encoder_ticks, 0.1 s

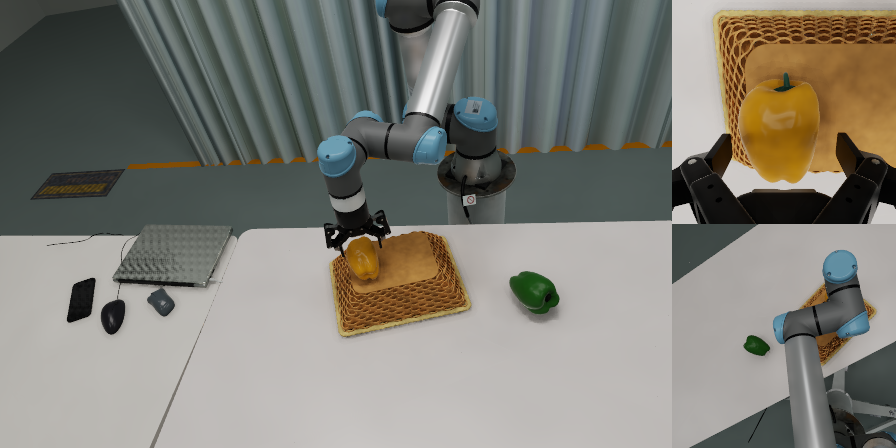R joints 104 -100 -104 -66 90 147, 544 1 161, -1 0 -100, -73 68 1, 88. Camera 1063 597 1039, -44 -56 -70, -63 75 -20
3233,916,861,1291,3075,3723,88

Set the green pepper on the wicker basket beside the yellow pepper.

3279,953,868,1247,3075,3757,89
